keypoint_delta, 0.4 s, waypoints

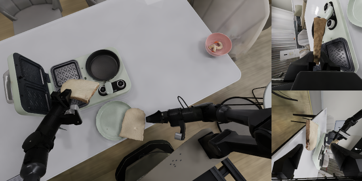R 71 688 88, -91 40 -10, -39 -92 -3, 83. L -258 607 175, 14 48 86, -5 88 -48, 13. Camera 775, 0 95 30, 100 0 0

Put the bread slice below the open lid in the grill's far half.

L494501579418506491406515488
